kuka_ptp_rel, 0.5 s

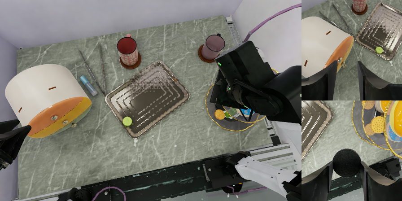R joints 23 81 97 -88 20 43, 245 -242 273, 40 -22 -89, -41 -91 3, 44. L joints 25 63 91 -69 51 35, 251 294 375, 76 -49 -42, -54 -84 0, 34. Camera 148 3 761, 25 -5 -97, -20 -98 0

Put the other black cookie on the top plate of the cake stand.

R: PTP_REL {A1 -10.85, A2 -8.57, A3 -2.53, A4 1.91, A5 -1.77, A6 -9.27}
R: GRIP(36.9)
L: GRIP(34.5)
